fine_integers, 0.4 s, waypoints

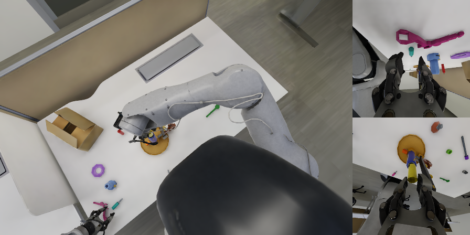R 401 15 247, 4 -1 -100, 49 -87 3, 25. L 239 409 49, 8 -49 -87, 99 15 0, 35. Camera 189 17 1007, 24 -18 -95, -61 -79 0
40053,1523,24680,30220,7898,579,2492,23891,40871,4860,17596,20566,-4679,3491

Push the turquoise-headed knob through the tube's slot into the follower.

40058,1676,23784,30317,7917,29,656,23887,40858,4854,17591,20566,-4672,3508
